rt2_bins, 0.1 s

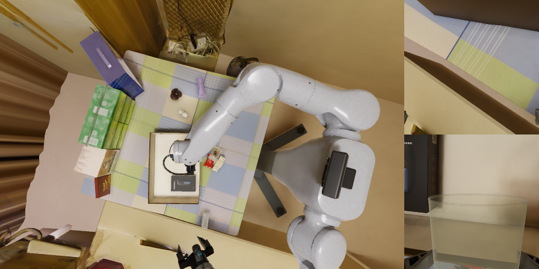R 418 93 177, -4 15 -99, 31 -94 -16, 51. L 328 429 212, 46 -14 -88, -79 -52 -33, 83. Camera 384 30 1134, 2 -6 -100, -96 -28 0

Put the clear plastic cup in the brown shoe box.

0 132 135 113 127 129 125 223 128 128 128 128 128 128 0
